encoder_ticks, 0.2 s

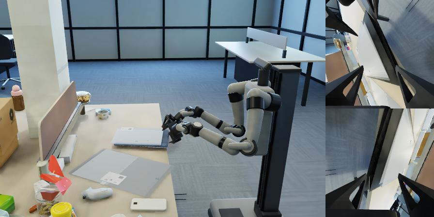R joints 19 -5 8 -136 -82 -29 -76, 560 -159 42, 70 20 -68, 65 20 73, 79. L joints -17 31 -29 -116 -53 -9 -53, 571 -21 64, 50 -57 -65, -45 47 -76, 80. Torso joints 497. Base. Camera 696 1604 834, -6 -94 -34, -100 6 0
2261,1991,2138,495,1118,1720,1188,79,1859,2398,1715,728,1448,1949,1439,80,497,0,0,2048

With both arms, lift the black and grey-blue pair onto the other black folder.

2278,1999,2174,465,1172,1704,1174,80,1885,2452,1746,677,1479,1950,1441,80,497,0,0,2048
